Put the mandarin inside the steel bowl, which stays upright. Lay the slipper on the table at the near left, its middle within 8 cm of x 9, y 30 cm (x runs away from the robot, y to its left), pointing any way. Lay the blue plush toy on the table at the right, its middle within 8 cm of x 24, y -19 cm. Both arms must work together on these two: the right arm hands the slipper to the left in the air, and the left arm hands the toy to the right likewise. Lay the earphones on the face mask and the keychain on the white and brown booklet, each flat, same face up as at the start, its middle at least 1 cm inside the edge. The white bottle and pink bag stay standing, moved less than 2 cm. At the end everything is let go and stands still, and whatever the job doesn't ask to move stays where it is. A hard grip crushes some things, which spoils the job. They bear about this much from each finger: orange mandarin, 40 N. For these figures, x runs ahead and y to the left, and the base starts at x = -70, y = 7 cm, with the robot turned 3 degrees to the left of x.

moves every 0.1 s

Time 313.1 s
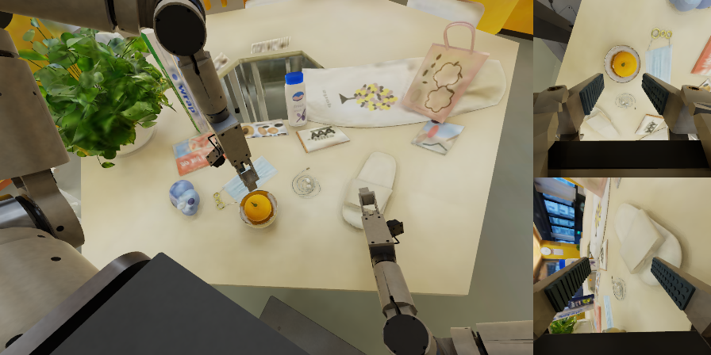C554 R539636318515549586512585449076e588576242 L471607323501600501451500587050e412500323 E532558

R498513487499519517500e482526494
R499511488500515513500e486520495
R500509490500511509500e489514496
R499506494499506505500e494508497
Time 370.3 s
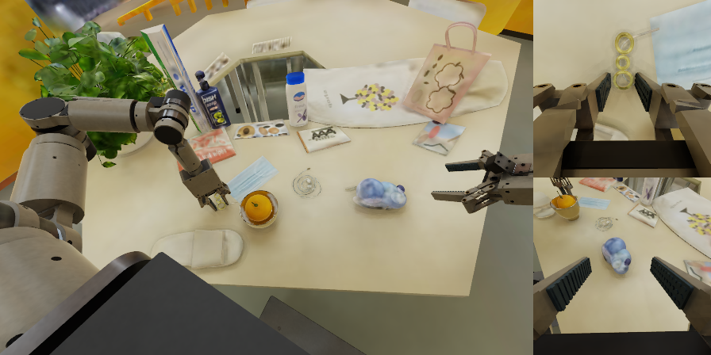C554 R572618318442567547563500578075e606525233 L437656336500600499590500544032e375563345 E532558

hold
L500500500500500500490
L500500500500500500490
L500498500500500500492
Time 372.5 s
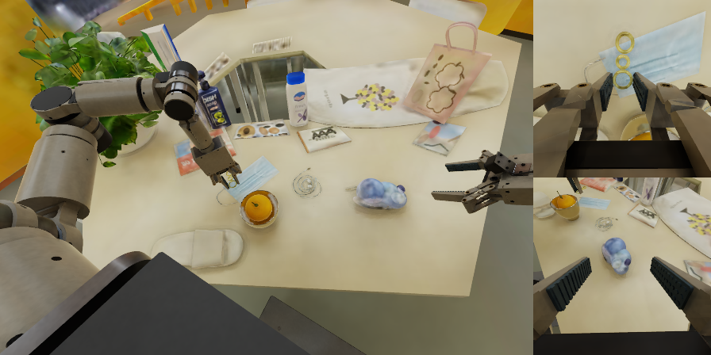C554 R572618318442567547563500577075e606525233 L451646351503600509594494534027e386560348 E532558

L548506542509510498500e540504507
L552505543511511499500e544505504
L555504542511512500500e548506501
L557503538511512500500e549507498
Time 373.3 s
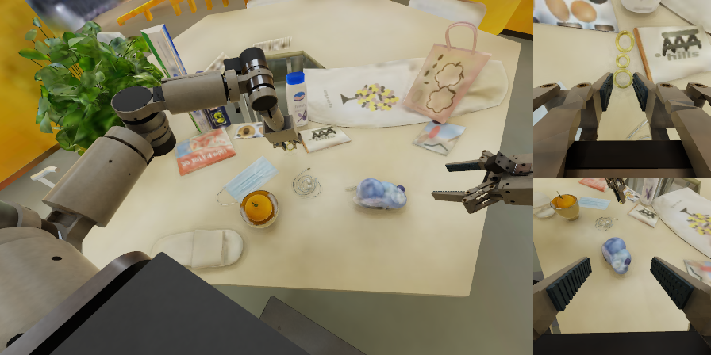C554 R572618318442567547563500577075e606525233 L498648383512591541599489494027e426566344 E532558

L547499515511511503500e543509481
L541499510509510503500e537509480
L534498507508509504500e532508480
L529498503507508503500e527506482
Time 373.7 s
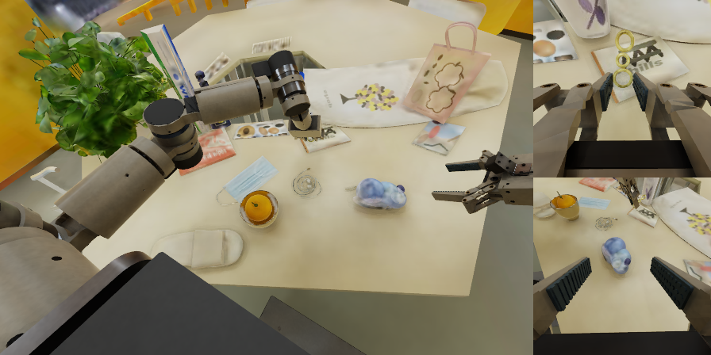C554 R572618318442567547563500577075e606525233 L515647388515585551598496478027e441569336 E532558

L523499501506506503500e521505485
L515499501504504502500e515504488
L509500499502503501500e507502494
L503500499e503501498
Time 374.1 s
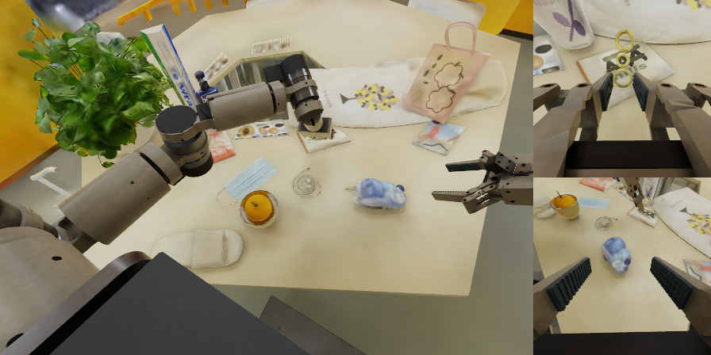C554 R572618318442567547563500577075e606525233 L521646388516582555596500473027e447570331 E532558

hold
hold
hold
hold
L499504502
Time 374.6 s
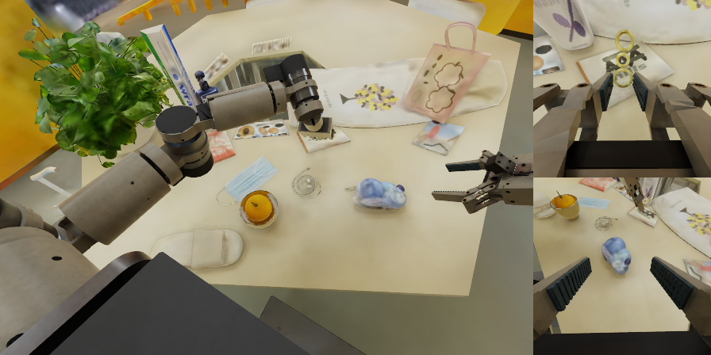C554 R572618318442567547563500577075e606525233 L521646388516582555596500473027e447571331 E532558

L498507504
L498511502
L499513500
L500510500
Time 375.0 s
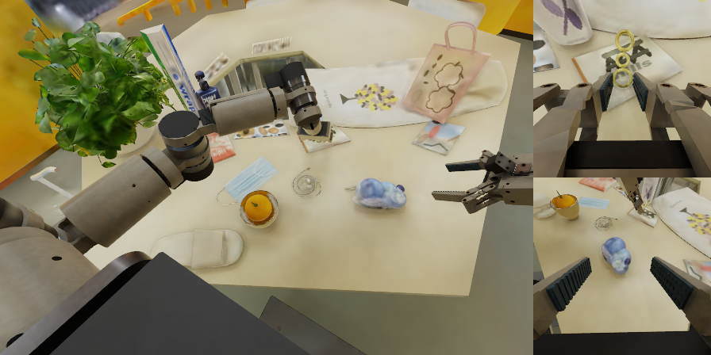C554 R572618318442567547563500577075e606525233 L520650389516582555596500472027e447573331 E532558

L500506500
L500505499
L500503500500500500514
L500501500500499500514
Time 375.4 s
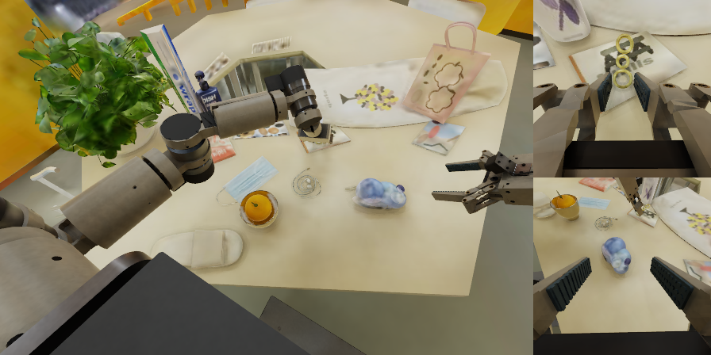C554 R572618318442567547563500577075e606525233 L521652389516582555596500473034e447574330 E532558

L500500500500500500510
hold
hold
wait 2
L500485500
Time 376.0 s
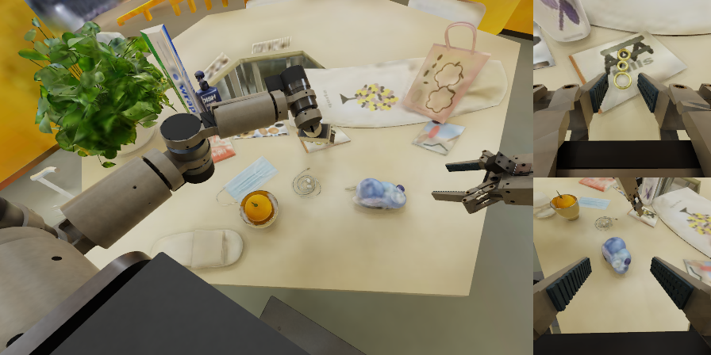C554 R572618318442567547563500577075e606525233 L520651389516582555596500472039e447573330 E532558

L500470500
L499458495500499500536
L497452490500500500536
L497449489500500500525
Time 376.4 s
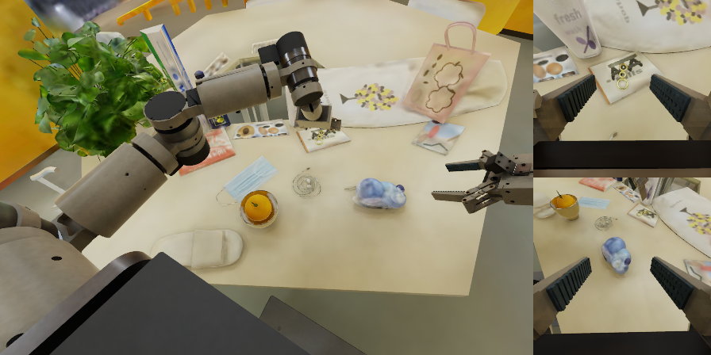C554 R572618318442567547563500577075e606525233 L519633386515583554596501473071e445563334 E532559

L497449489500500499508
L500471494
L500493499
hold
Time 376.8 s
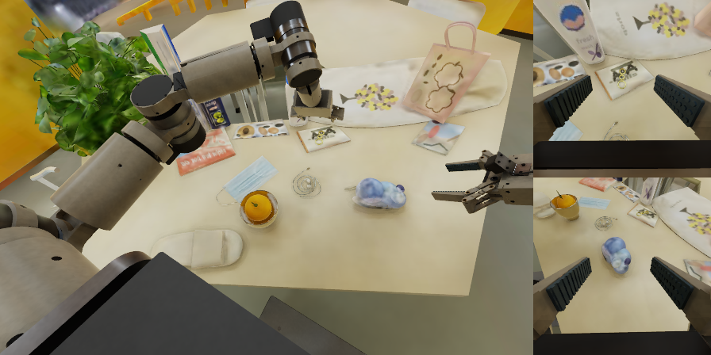C554 R572618318442567547563500577075e606525233 L519623383516582554596500472075e443557336 E532559

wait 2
L500500500e502500499
L501502497499498499500e502499499
L502505493497496497500e502498499
L503507489495494495500e501497500
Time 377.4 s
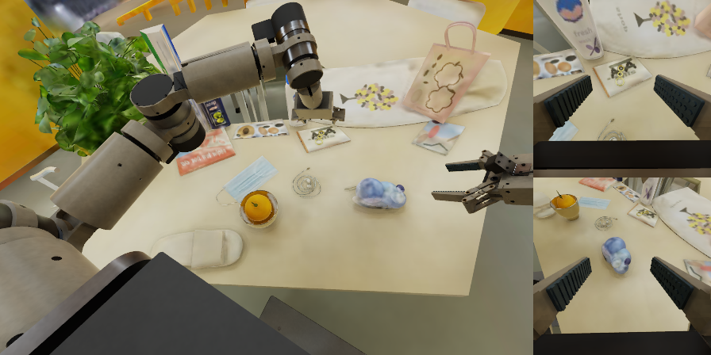C554 R572618318442567547563500577075e606525233 L520624381516584552597495477075e443556336 E532559

L503509487494492494500e501496500
L503511485493490493500e501496499
L503513482492488493500e501495499
L502515480491486493500e501494499
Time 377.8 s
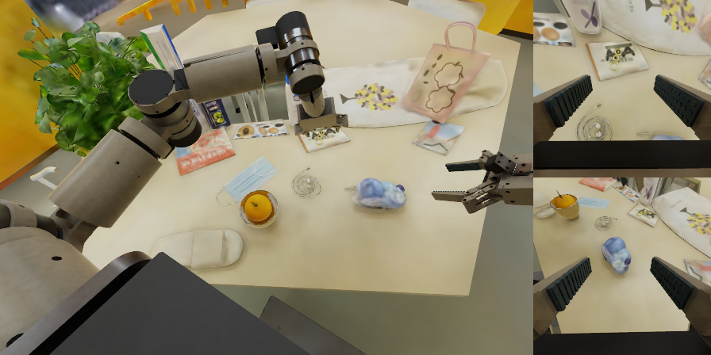C554 R572618318442567547563500577075e606525233 L521629373517588545598483496075e444554335 E532559

L500516479489485492500e500494500
L498517478488482492500e498494501
L497518478488479492500e500494500
L496518477488478492500e500494500
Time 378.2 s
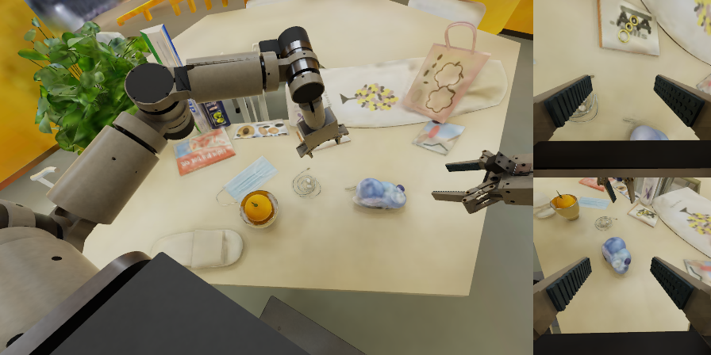C554 R572618318442567547563500577075e606525233 L520637363518593533592473529075e444552335 E532558

L494518479488477494500e500494500
L493518480487475494500e501494499
L492517482487473494500e499493500
L491516484487472495500e500494500
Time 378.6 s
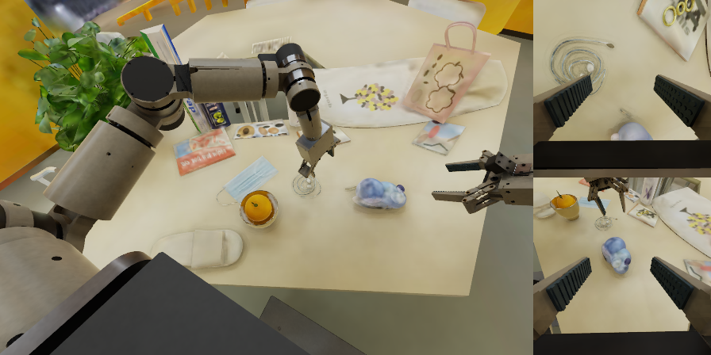C554 R572618318442567547563500577075e606525233 L517645354516597520569475567075e444549335 E532558

L491515486488471496500e500495500
L491513488489471497500e500495500
L491512490490472497500e500495500
L492511493491472497500e499495500
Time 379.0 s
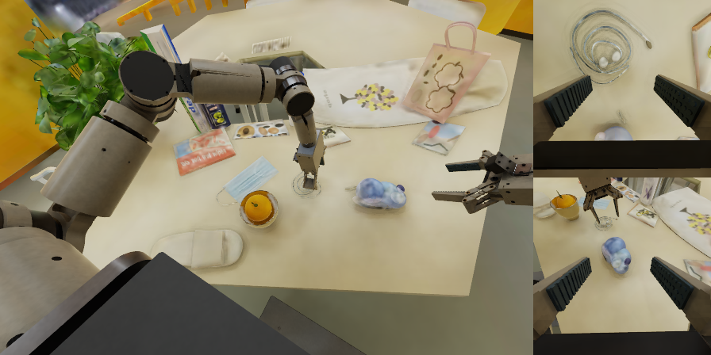C554 R572618318442567547563500577075e606525233 L514651348514598510531486594075e444547335 E532558

L493509495491474498500e500496500
L493508497492476499500e500497500
L494506499494478499500e500497500
L496505499495481499500e499497500
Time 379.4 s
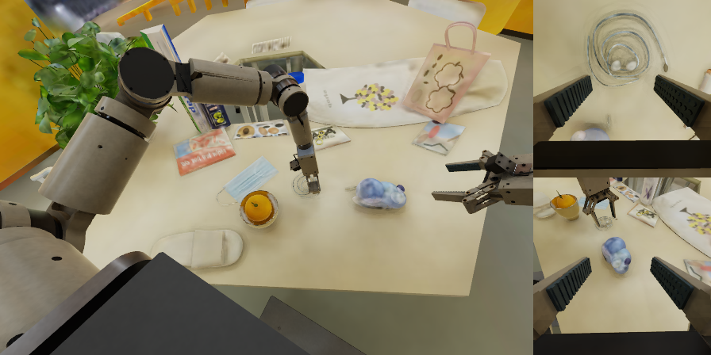C554 R572618318442567547563500577075e606525233 L512654347514599504496497600075e444546335 E532558

L496504500496485499500e500498500
L497503500497490499500e499498500
L498501500498494500500e500500500
Le501501500
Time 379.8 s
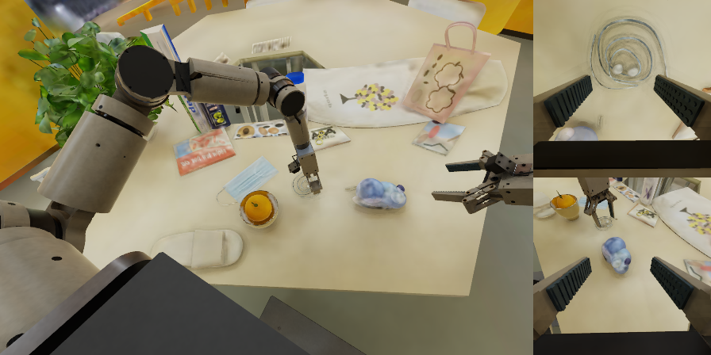C554 R572618318442567547563500577075e606525233 L511655347514599502482500598075e444545335 E532558

hold
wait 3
L499502500500501500500
L498503500
L498502500501502500500
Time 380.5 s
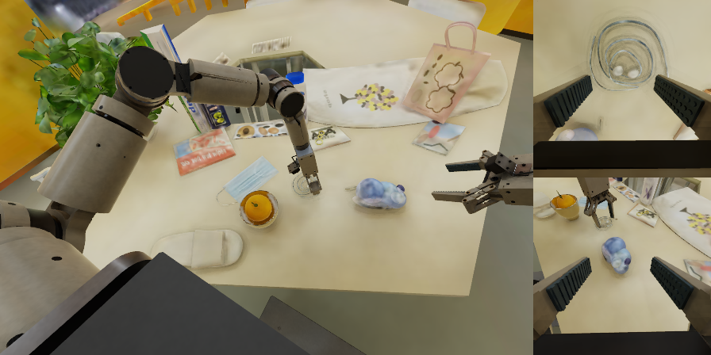C554 R572618318442567547563500577075e606525233 L510656347514599502483500599075e443545336 E532558

L499502500
L499501500
L499502500
L500502500
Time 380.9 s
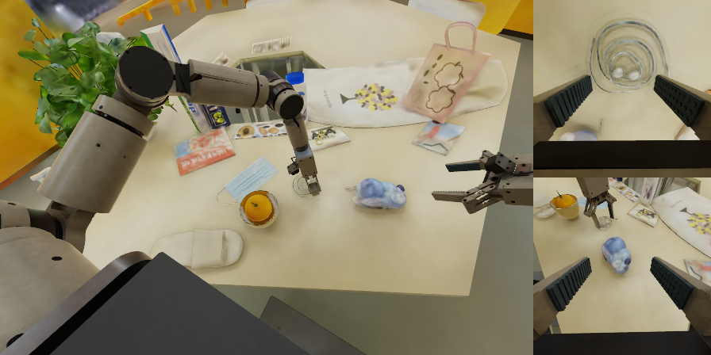C554 R572618318442567547563500577075e606525233 L510656347514599503484500599075e443545336 E532558

L500502500
L500502500
L500502501
L500503501
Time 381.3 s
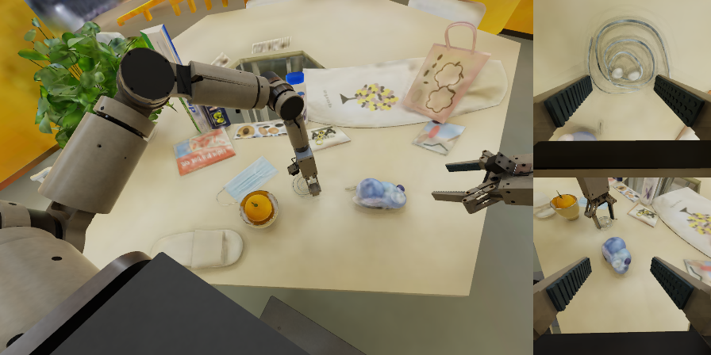C554 R572618318442567547563500577075e606525233 L510657347515599503484500599075e444546336 E532558

L500503500
hold
L500501500
L500502500
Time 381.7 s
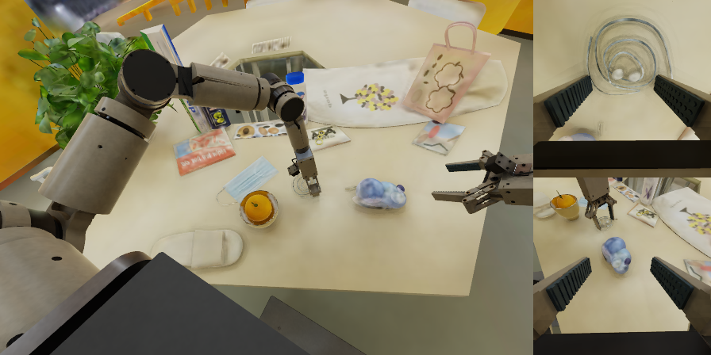C554 R572618318442567547563500577075e606525233 L510658347514599503484500599075e444547336 E532558

L500501500500501500479
L500501500500501500479
L500500500500500500485
L500500500500500500490
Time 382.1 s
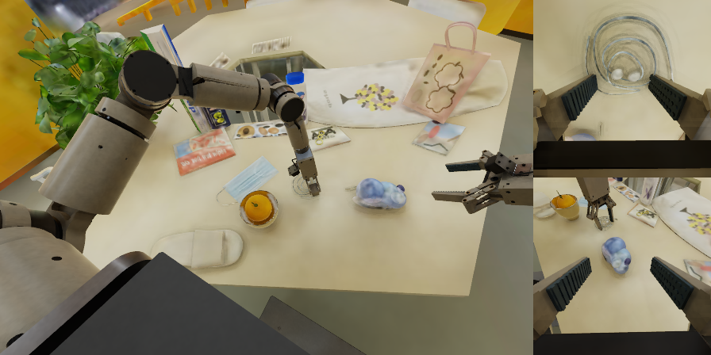C554 R572618318442567547563500577075e606525233 L510658347515599502485500599065e444546336 E532558

L500501500500500500490
L500501500500500500490
L499500501
L499500501
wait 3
L500494500
L500487499
L500466500
L500449501
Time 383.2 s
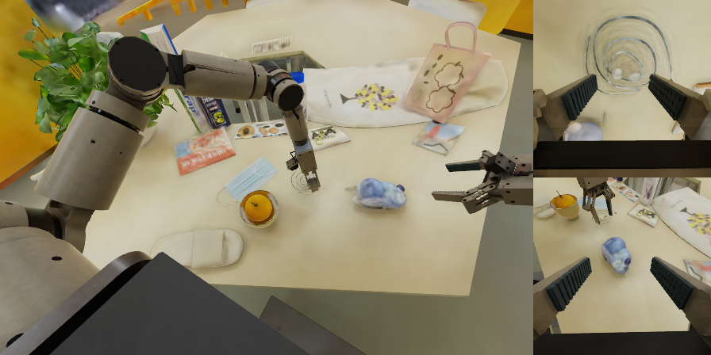C554 R572618318442567547563500577075e606525233 L510648346514599502485500599065e442541335 E532558

L502468501
L502492501
hold
hold
L493501505500498501490e496499502
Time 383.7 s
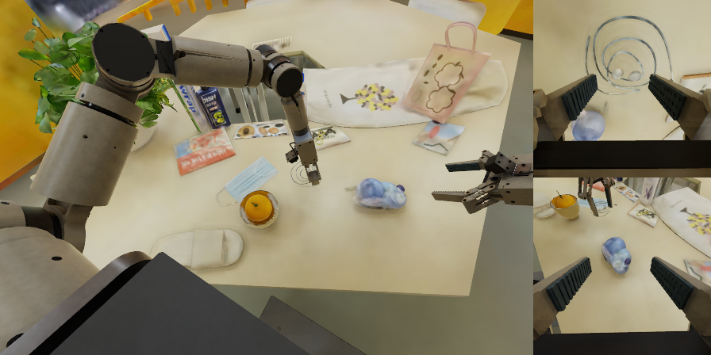C554 R572618318442567547563500577075e606525233 L510643347514599503485500599065e440537336 E532558

L474505518502493502490e484495508
L452508530503489502490e468490515
L436510531502486502490e456488518
L430510524501484501490e448488518
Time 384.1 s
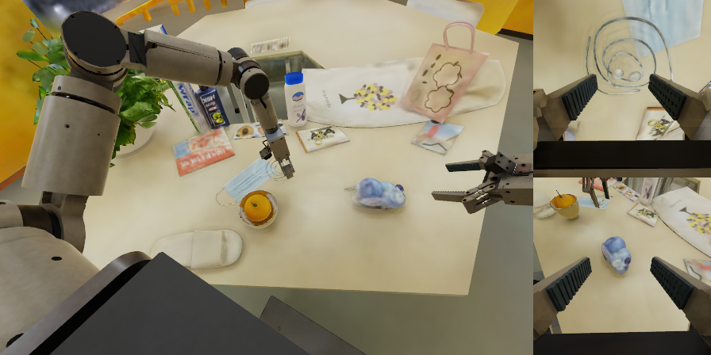C554 R572618318442567547563500577075e606525233 L487647358510599508467496594065e427533341 E532558

L434510512499485499490e446490514
L446508500498488497490e451494510
L460506493497490497490e458496506
L478503492498494497490e475499503
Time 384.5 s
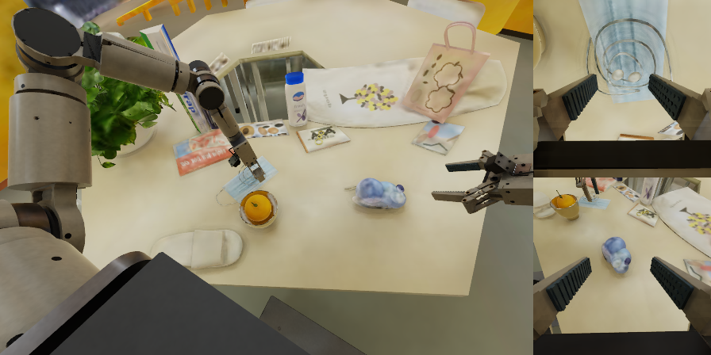C554 R572618318442567547563500578075e606525233 L467650358512599507452500588065e408531346 E532558

L493501497e490499501
hold
hold
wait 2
L500505500
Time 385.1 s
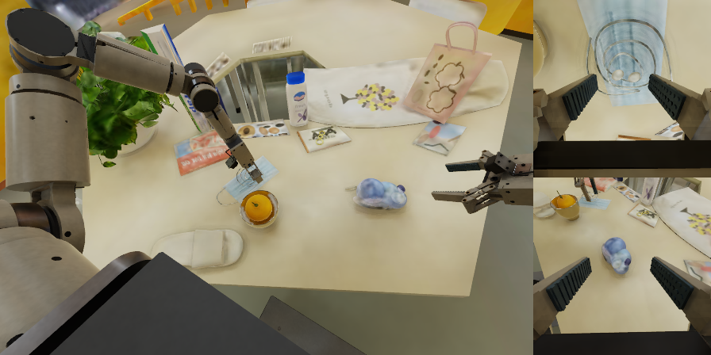C554 R572618318442567547563500577075e606525233 L466651358513599507451500587064e406531346 E532558

L501511501
L501514501
L500512500499500501490
L500508499
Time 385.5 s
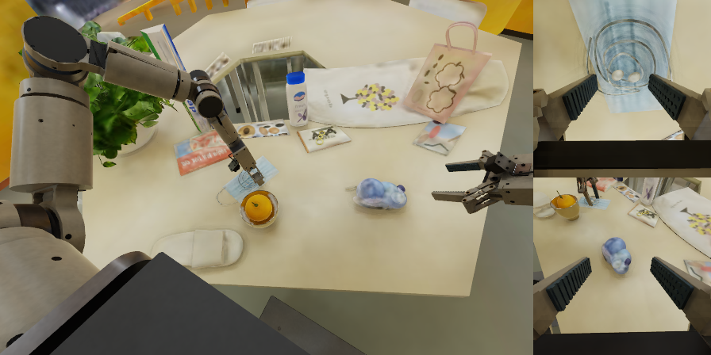C554 R572618318442567547563500577075e606525233 L466656358513599507451500587064e408534347 E532558

L500505499
L500502500500500500514
L500500500500500500512
L500500500500500500510
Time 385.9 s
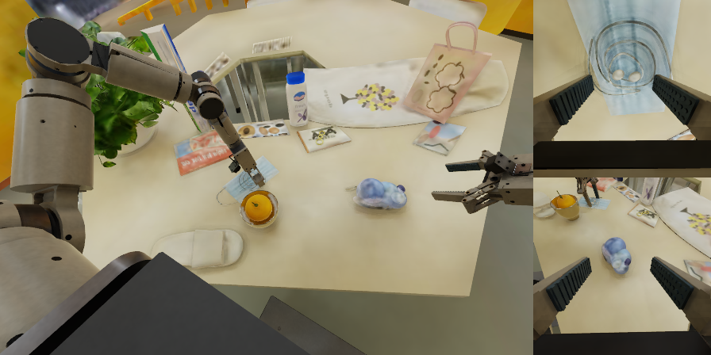C554 R572618318442567547563500577075e606525233 L466656358513599507451500587074e408534347 E532558

hold
hold
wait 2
L500485500
L500470500
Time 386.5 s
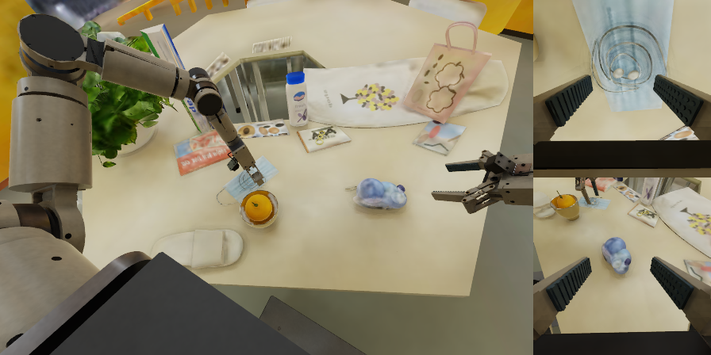C554 R572618318442567547563500577075e606525233 L466652358512599506451500587075e407532346 E532558

L502457501
L502448501
L501446501
L501446501
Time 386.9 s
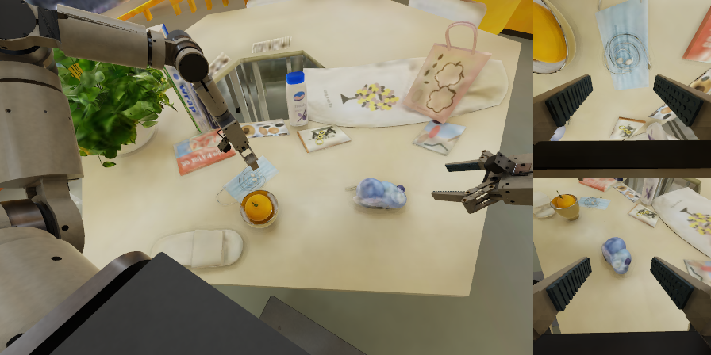C554 R572618318442567547563500577075e606525233 L466630358512599506451501587075e401521342 E532559

L502446501
L502446501
L501469501
L501492501
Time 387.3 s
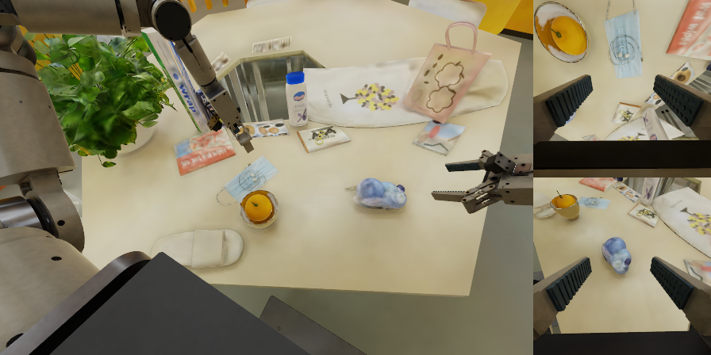C554 R572618318442567547563500577075e606525233 L466614358512599507451500587075e398514337 E532559

hold
hold
hold
hold
